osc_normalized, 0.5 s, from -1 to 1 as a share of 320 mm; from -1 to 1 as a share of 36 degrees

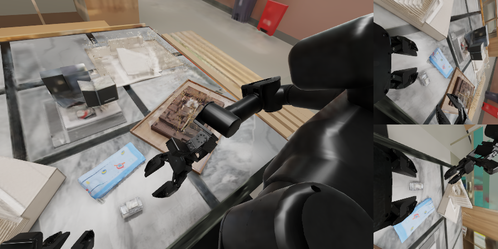R 257 259 152, 10 80 -59, 99 -12 0, 64. L 244 490 152, 57 -35 -74, -53 -85 0, 40. Camera 59 337 732, 46 -46 -75, -58 -80 13

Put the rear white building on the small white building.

done
